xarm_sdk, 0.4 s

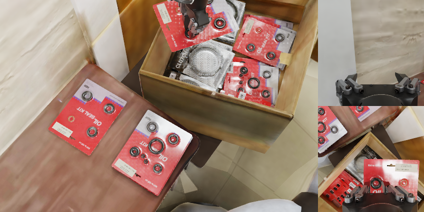R 455 -296 173, 6 -3 -100, 96 -26 7, 27. L 421 341 152, 94 -23 -27, -24 -97 1, 90. Camera 148 32 857, 28 -22 -94, -61 -79 0
right.set_servo_cartesian([455.0, -295.6, 173.0, 176.1, 0.7, 74.8])
right.set_gripper_position(256)
left.set_servo_cartesian([420.5, 340.8, 151.9, 177.1, -74.5, -10.8])
left.set_gripper_position(850)

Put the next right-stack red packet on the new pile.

right.set_servo_cartesian([440.2, -161.0, 171.3, 178.1, -0.1, 92.3])
right.set_gripper_position(126)
